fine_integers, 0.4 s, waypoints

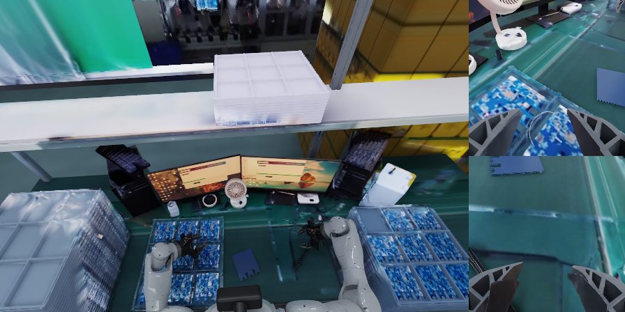R 389 -348 78, 9 64 -77, 99 -1 12, 53. L 395 181 123, 46 -66 -59, -82 -57 0, 49. Camera -51 -6 1248, 68 -1 -73, -5 -100 -4
38888,-34767,7838,-18249,-18920,-7774,5325,39522,18051,12344,21988,-11485,11119,4878

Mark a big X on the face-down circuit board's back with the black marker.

36886,-36239,6198,-14628,-21951,-5373,4468,37744,14490,12417,20363,-13398,10142,4014
